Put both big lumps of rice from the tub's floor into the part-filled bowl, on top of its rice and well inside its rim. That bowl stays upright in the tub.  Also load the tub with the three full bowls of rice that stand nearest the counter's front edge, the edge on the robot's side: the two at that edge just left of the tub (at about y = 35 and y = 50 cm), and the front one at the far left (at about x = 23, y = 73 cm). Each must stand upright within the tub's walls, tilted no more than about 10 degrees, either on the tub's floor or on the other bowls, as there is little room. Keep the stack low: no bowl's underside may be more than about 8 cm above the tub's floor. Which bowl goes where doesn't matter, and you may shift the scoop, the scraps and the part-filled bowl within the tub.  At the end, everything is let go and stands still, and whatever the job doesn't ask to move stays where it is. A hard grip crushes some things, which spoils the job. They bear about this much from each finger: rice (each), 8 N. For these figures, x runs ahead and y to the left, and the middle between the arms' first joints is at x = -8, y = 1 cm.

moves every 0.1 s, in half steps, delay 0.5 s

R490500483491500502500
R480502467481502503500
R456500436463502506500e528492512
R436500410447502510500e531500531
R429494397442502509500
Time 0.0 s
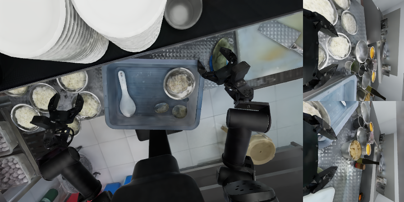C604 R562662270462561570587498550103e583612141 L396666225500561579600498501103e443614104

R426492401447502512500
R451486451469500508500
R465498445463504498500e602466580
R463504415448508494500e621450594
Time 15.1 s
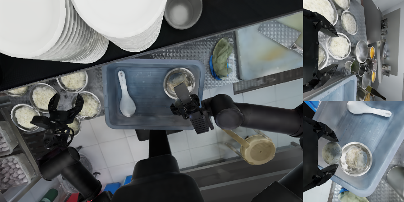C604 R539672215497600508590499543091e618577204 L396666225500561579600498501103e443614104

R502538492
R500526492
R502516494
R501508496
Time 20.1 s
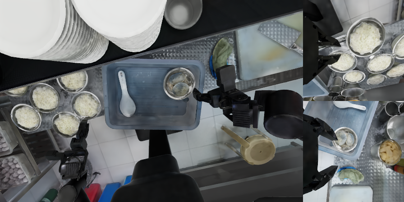C604 R562656232493598518594500533099e629544192 L403683176489586550510450586031e447589078

L496512513e465496501
L503506505500502500469
L504502501500500500469
L501500502502500501479
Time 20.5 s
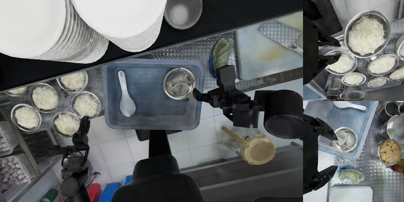C604 R562656232493598518594500533099e629544192 L402689179489586550510450586031e441590079

L501502498500500500491
L501502498500500500490
L501502498498500499490
L501494498
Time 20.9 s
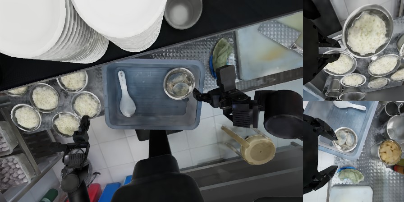C604 R562656232493598518594500533099e629544192 L402689181489585551510450586011e438590080

L501484498
L500454500
L499426504e484456477
L501394513e483442470
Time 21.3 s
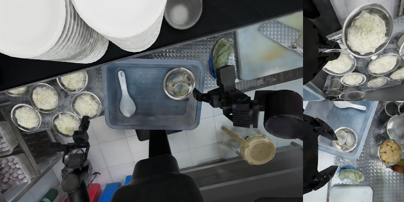C604 R562656232493598518594500533099e629544192 L402689181489585551510450586011e438590080

L505380512
L514378516
L518382517
L518412517e496456484
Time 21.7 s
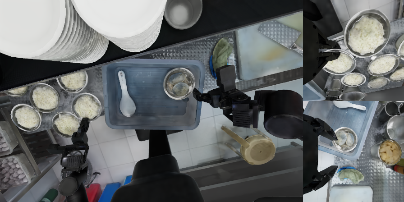C604 R562656232493598518594500533099e629544192 L403680179489586549509452587011e438584077

L512438516e491464489
L508470508
L504484509
L500492508
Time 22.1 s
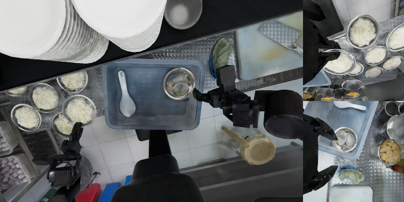C604 R562656232493598518594500533099e629544192 L405660181490587549510452587011e437576073

L499490510
L499490510
L500492508
L501496504
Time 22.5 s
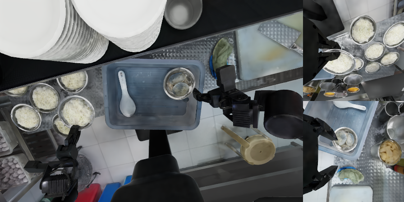C604 R562656232493598518594500533099e629544192 L407654181489586549510452587011e436571071

L499498504
hold
hold
hold
hold
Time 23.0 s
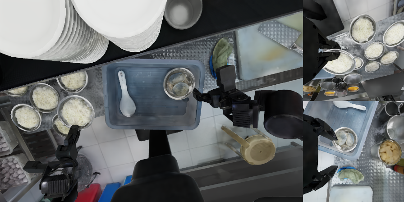C604 R562656232493598518594500533099e629544192 L407653182489586550510451586011e436571071

L514500510502504501491
L528498520500508500491
L560498546501520498491
L579496566502528501491
L596494581502534499491
L601492586502536499491
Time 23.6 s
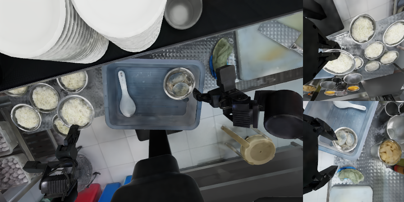C604 R562656232493598518594500533099e629544192 L407653183489586551511450586011e435573072

L600490588504538501491
L600492588504538499491
L599496584504536499491
L598500581504534501491e480588602
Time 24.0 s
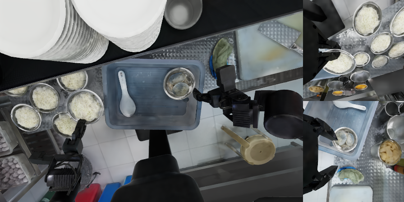C604 R562656232493598518594500533099e629544192 L424653195499586551527451583011e427583079

L598518567502530501491e503576588
L597532556504524499491
L582552535502518499491
L571566520501514498491
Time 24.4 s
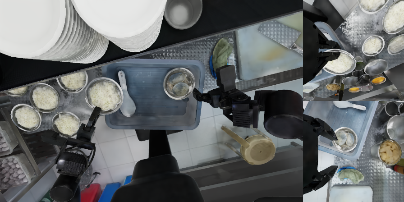C604 R562656232493598518594500533099e629544192 L441653208511586550545451575011e420596092

L543582508499508498491
L528588504
L511582499
L511572497
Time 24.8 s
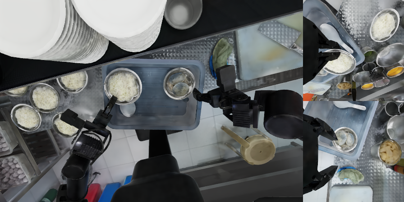C604 R562656232493598518594500533099e629544192 L460662219519585548558450564011e420609106

L509552498
L507538498
L506520500
L506512500
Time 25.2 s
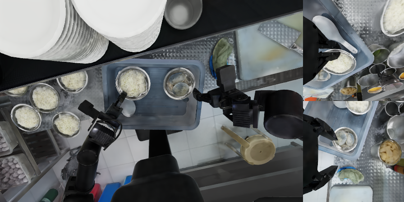C604 R562656232493598518594500533099e629544192 L464677220521585548559450563011e423612109

L506506500
L505504497
L505504497
L505504497
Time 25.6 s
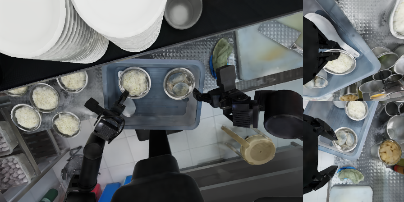C604 R562656232493598518594500533099e629544192 L464685220521586547559450563011e425613109

L503504497
L503504497
L503504497
L503504497
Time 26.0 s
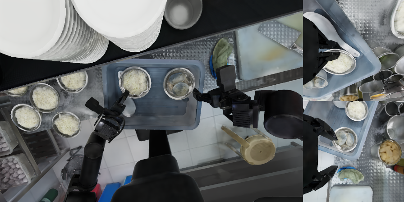C604 R562656232493598518594500533099e629544192 L465685220522585548559450563011e425613110

L501504496
L501504496
L501502496
L501502496
L501502496
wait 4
L501502498500500500514
L500502500500500500511
L500500500500500500508
L496496505
L496496505
L496496505
L499498504
L497488497
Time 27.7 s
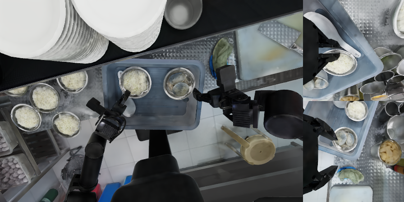C604 R562656232493598518594500533099e629544192 L466686219522586547559450563019e425613109

L494478490
L489454480499502502511
L485434473499502502511
L474418474502504501508
L464414471
L433436463499506502500
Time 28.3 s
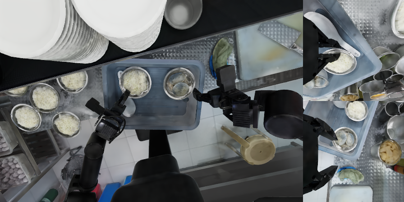C604 R562656232493598518594500533099e629544192 L465683219522585548559449563019e424612108

L413460453499508502500
L387484442498506506500e433404450
L384494433496506505500e448398446
L380506430495506503500
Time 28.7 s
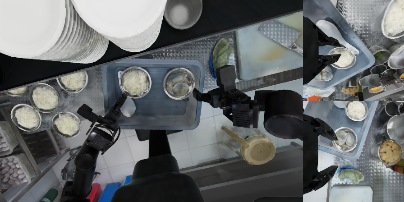C604 R562656232493598518594500533099e629544192 L461667215523585548560449562030e417605103

L378512431495506503500
L376518430495504505500
L377518433495504503500
L377518435497504503500
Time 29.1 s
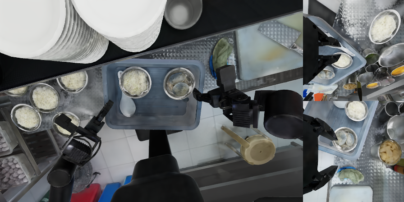C604 R562656232493598518594500533099e629544192 L439660204526584548563448557030e405588094

L376518439497504503500
L380516438
L377516441497504503500
L382516440
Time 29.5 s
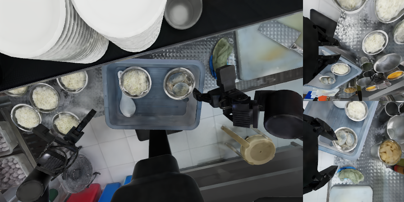C604 R562656232493598518594500533099e629544192 L419662194528584546565448555030e401575089

L383514443498504501500
L390518439498504501500
L397522438498504501500
L410528434498504499500
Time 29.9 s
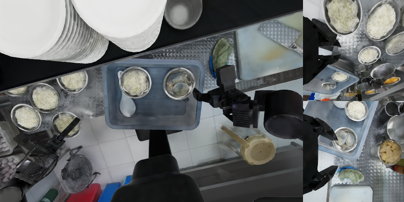C604 R562656232493598518594500533099e629544192 L392665181529585545568449552030e398568089

L417532431498504501500
L424534429496504501500e478502525
L427532434496504501500e477506531
L445522460
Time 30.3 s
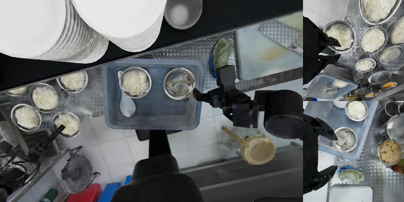C604 R562656232493598518594500533099e629544192 L373668170530585544570449550030e394565092

L464514473500502500500
L483508487
L493504494
hold
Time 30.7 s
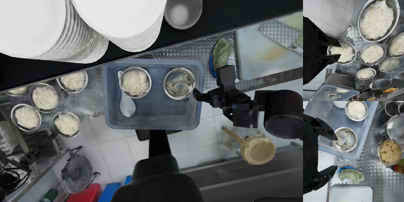C604 R562656232493598518594500533099e629544192 L357674157531585542571450548030e389564097

hold
L499504502499502502500
L501510504
L506520508500504500500
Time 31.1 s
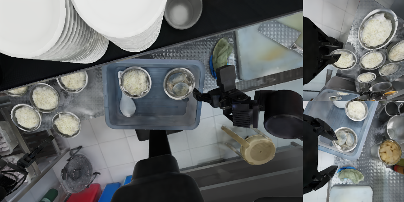C604 R562656232493598518594500533099e629544192 L353676153532585542572450548030e387565100

L507528512
L508530515
L510530517
L510530517
L510530517
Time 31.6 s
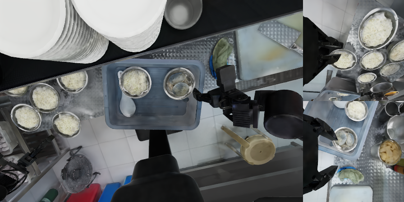C604 R562656232493598518594500533099e629544192 L354678154532585541573450547030e387566101

L508526517
L506524516
L503518513
L501512511
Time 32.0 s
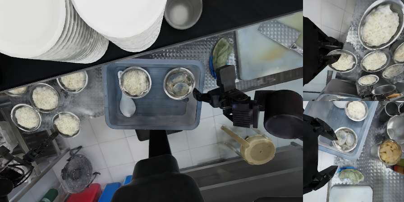C604 R562656232493598518594500533099e629544192 L356685156532585541573450547030e386569104

L498506506500502500470
L499502504500502500470
L498500501500502500480
L499500498499500502490
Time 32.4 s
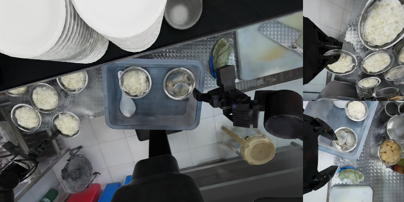C604 R562656232493598518594500533099e629544192 L357689158532585541573450547030e386572106

L499500498499500502490
L499502498500500500490
L499492498
L498484499
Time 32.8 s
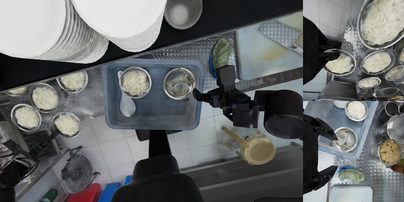C604 R562656232493598518594500533099e629544192 L358690159533585541573449546011e385573106

L503456505
L509434511
L524420525
L537420531
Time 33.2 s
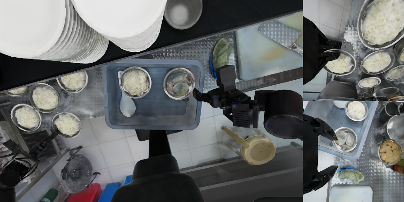C604 R562656232493598518594500533099e629544192 L357689159533585541573450546011e386571106

L538438533
L529458531e516502480
L517478515e511508489
L506486516
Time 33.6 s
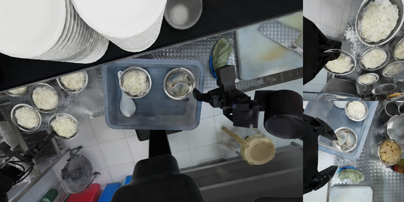C604 R562656232493598518594500533099e629544192 L360677161532586540574451547011e387567101

L501492513
L502494509
L504494507
L504494507
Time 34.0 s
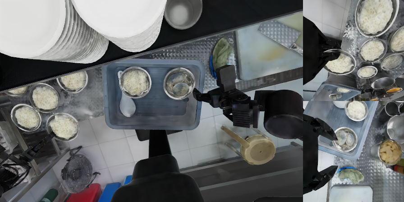C604 R562656232493598518594500533099e629544192 L364671165533586540573451546011e389565097

L502494507
L501496504
L501498502
hold
hold
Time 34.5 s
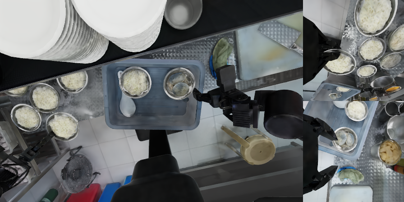C604 R562656232493598518594500533099e629544192 L364670165533586540574450546011e390565097

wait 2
L515492506500502500491
L530484512500504500491
L560470525500510500491
L582460533498514501491
L600450542500516500491
L602448545502518501491
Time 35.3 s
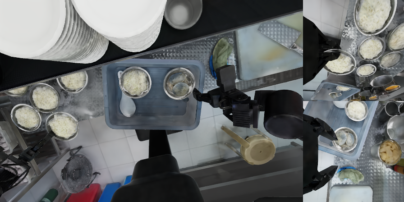C604 R562656232493598518594500533099e629544192 L365669166533585541574450546011e390565096

L604450545502518501491
L604454545502518501491
L609468543502518501491
L613482542500518500491
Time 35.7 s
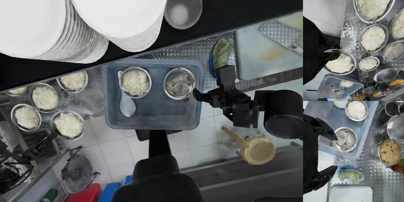C604 R562656232493598518594500533099e629544192 L384661174537586536578450539011e392565094

L620492539501518498491
L620498538500520500491
L623500536500520500491
L625498537499520498491
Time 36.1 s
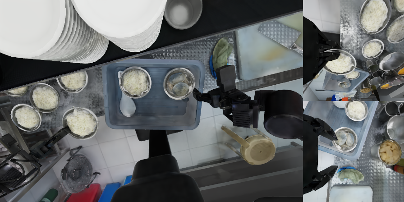C604 R562656232493598518594500533099e629544192 L402653182540586533581450530011e392566094

L625502528499518498491
L623508522500520500491e447480602
L622514509498518499491
L619518504498518501491
